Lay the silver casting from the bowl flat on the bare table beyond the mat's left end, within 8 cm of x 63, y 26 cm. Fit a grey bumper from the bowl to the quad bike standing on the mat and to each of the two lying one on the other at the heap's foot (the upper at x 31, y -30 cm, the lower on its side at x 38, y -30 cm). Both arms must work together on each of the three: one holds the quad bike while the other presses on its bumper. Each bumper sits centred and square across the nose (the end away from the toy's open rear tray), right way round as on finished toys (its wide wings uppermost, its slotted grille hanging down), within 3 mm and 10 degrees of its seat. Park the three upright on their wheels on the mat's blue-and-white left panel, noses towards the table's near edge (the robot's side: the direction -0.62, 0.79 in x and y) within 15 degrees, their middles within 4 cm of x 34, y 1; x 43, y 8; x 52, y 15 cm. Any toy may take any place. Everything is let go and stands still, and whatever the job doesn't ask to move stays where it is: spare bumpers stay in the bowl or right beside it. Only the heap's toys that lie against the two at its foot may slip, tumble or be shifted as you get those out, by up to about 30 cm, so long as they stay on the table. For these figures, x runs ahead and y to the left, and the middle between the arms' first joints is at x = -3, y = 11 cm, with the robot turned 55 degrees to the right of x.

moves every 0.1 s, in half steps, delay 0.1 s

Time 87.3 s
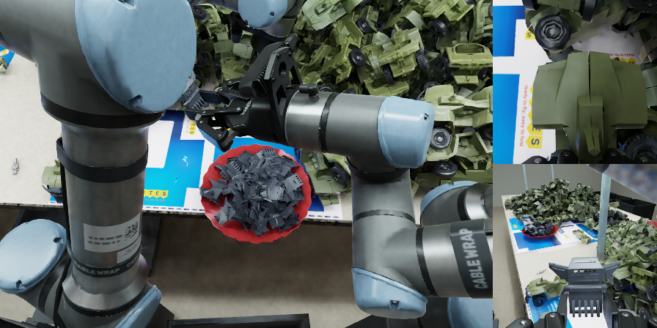C558 R478597343417533544546498589038 L501658413470595495502506600018

L500498502500500500482
L500500500500500500482
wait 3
L497480492502496502490
L488428476509486505490
L470354446515472507490
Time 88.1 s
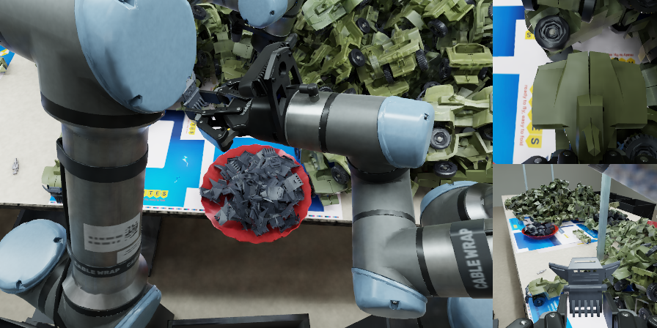C558 R478597343417533544546498589038 L501657413469595495502506600018

L450274407526458510490
L455302416521464506490
L436264385528456507490
L450326409521466504490
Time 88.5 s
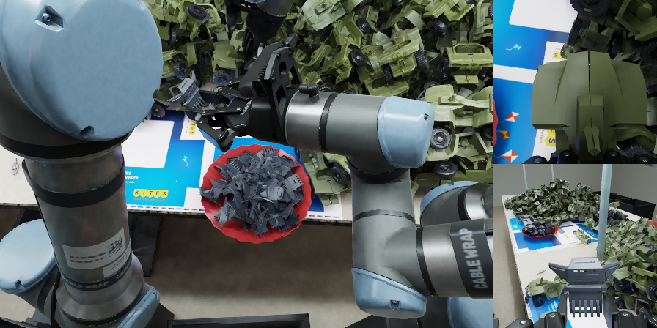C558 R478597343417533544546498589038 L497636406467594498488498599018

L431298380525460506490
L417288360530456507490
L429330384523464506490
L424338379523464506490
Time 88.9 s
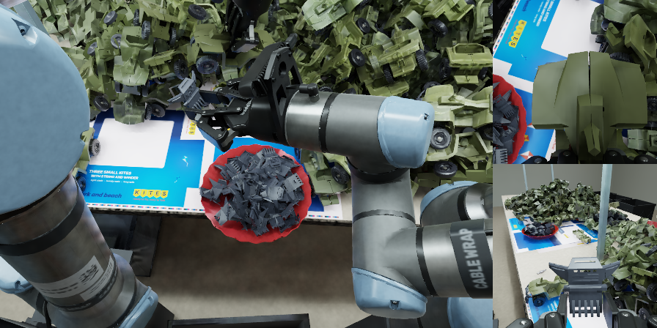C558 R478597343417533544546498589038 L489612393465593502472487595018

L438376401519472503490
L455414429514480502490
L472444454510488500490
L483470474506492501490
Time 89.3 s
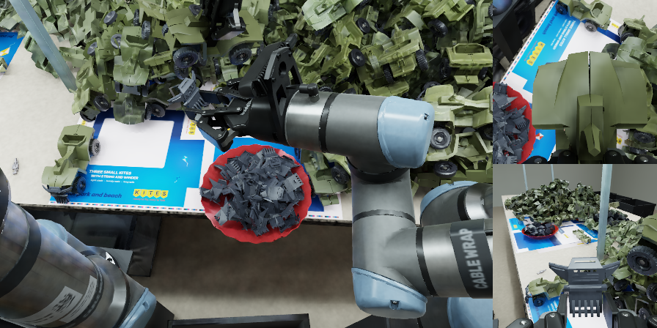C558 R478597343417533544546498589038 L482596381463593505461479590018

L491486485
L497494492
L497496494
hold
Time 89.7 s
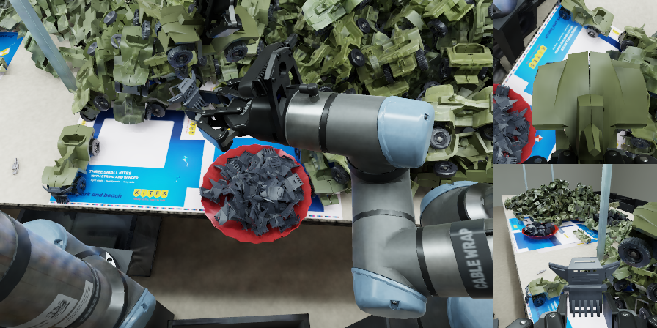C558 R478597343416533544546498589038 L480594378462592506458477588018

hold
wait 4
L498504500500498498490
L486510500499486496490
L467520498501470492490
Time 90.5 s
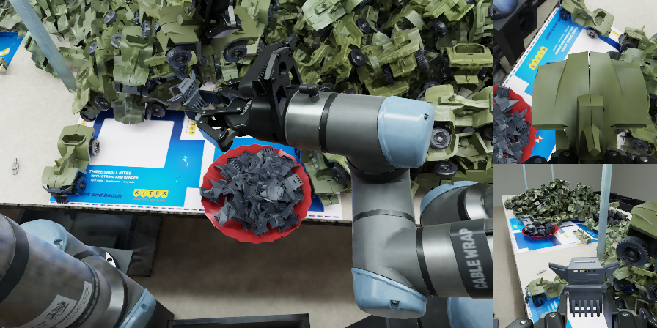C558 R478597343416533544546498589038 L480594378462592506458477588018

L444532493502446487490
L423546487503424483490
L408558481503404479490
L396568473502384477490
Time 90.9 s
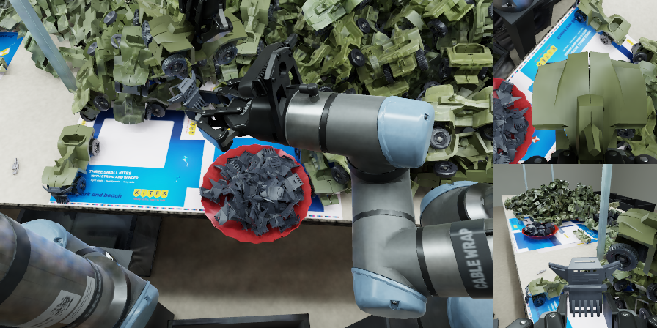C558 R478597343416533544546498589038 L474597377466594499441479578018

L393576466502370475490
L394582459502356475490
L399584454500348476490
L409586453498342476490
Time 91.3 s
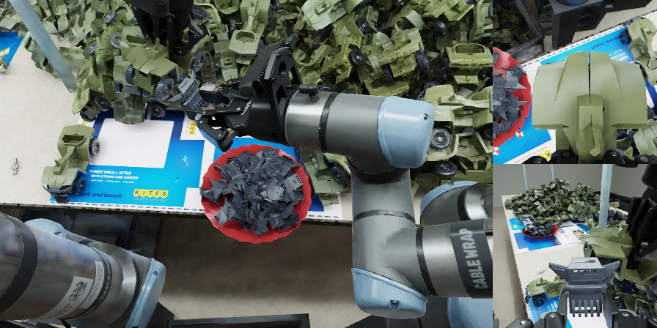C558 R478597343416533544546498589038 L461606373479597486409486538018

L419584453496340476490
L432582457492342477490
L445578461490348479490
L456572467490358479490
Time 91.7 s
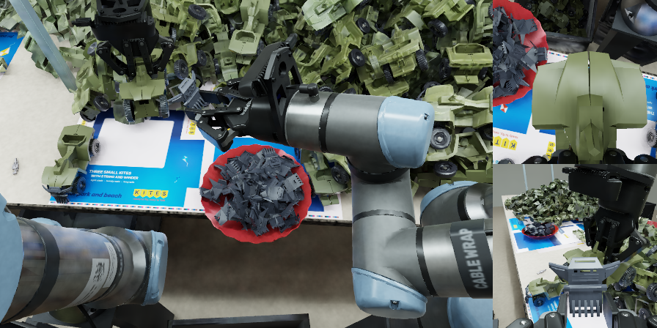C558 R478597343416533544546498589038 L451616367502597478404496474018

L467564475489372482490
L475554482489390484490
L482544487491410485490
L486532492492434489490
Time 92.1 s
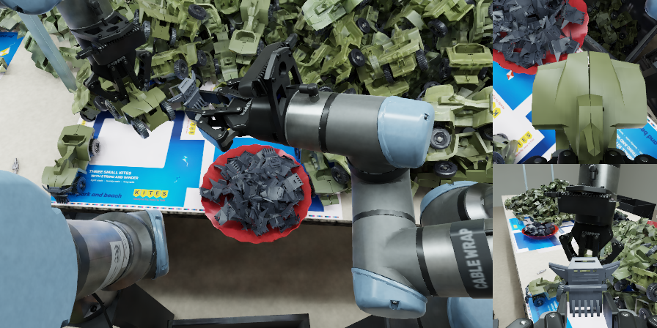C558 R478597343416533544546498589038 L446624364521596480431500428018

L491520497495458493490
L496510499497476496490
L498506500500488498490
L498502500500494498490
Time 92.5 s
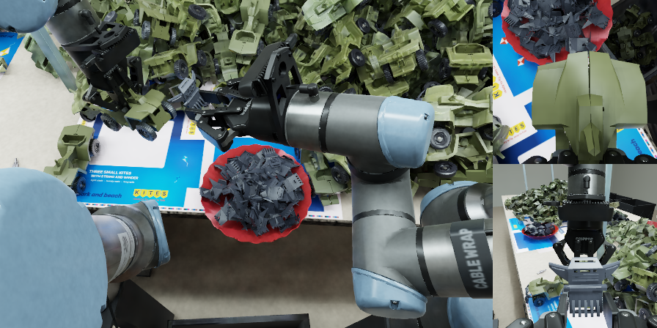C558 R478597343416533544546498589038 L445627363529594483448500415018

hold
hold
hold
hold
